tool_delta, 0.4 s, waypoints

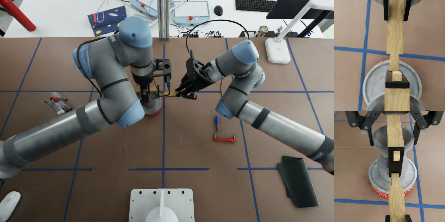R 57 583 310, -64 77 -5, -6 1 100, 25. L -89 559 297, -5 100 -1, 10 0 -99, 81. Camera 696, 1 94 35, 100 -1 0

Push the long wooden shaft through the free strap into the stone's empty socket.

R500501501500500500475 L500500500500500500459
